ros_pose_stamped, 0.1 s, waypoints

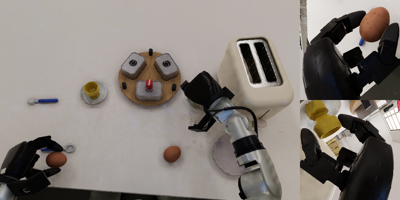R 399 -145 40, 45 -29 -85, 55 84 0, 51, tips 2 53 133, 0 114 129, -40 44 61. L 174 247 55, 16 -63 -76, -99 -6 -16, 38, tips -4 -63 132, -5 -108 134, -41 -42 56. Camera 50 -8 677, 45 3 -89, 6 -100 0
right_pose: {position: {x: 0.3990, y: -0.1449, z: 0.0404}, orientation: {x: 0.275, y: 0.921, z: -0.078, w: 0.265}}
right_gripper: {position: 0.0511}
right_thumb: {thumb_x: 0.0022, thumb_y: 0.0533, thumb_z: 0.1329}
right_index: {index_x: 0.0003, index_y: 0.1141, index_z: 0.1286}
right_middle: {middle_x: -0.0402, middle_y: 0.0445, middle_z: 0.0609}
left_pose: {position: {x: 0.1736, y: 0.2469, z: 0.0555}, orientation: {x: 0.662, y: -0.663, z: 0.299, w: 0.180}}
left_gripper: {position: 0.0378}
left_thumb: {thumb_x: -0.0038, thumb_y: -0.0629, thumb_z: 0.1318}
left_index: {index_x: -0.0047, index_y: -0.1082, index_z: 0.1344}
left_middle: {middle_x: -0.0408, middle_y: -0.0418, middle_z: 0.0558}

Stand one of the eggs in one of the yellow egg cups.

right_pose: {position: {x: 0.3991, y: -0.1449, z: 0.0412}, orientation: {x: 0.276, y: 0.920, z: -0.076, w: 0.267}}
right_gripper: {position: 0.0586}
right_thumb: {thumb_x: 0.0023, thumb_y: 0.0540, thumb_z: 0.1328}
right_index: {index_x: 0.0006, index_y: 0.1128, index_z: 0.1285}
left_pose: {position: {x: 0.1750, y: 0.2467, z: 0.0566}, orientation: {x: 0.661, y: -0.665, z: 0.298, w: 0.180}}
left_gripper: {position: 0.0000}
left_index: {index_x: -0.0047, index_y: -0.1082, index_z: 0.1345}
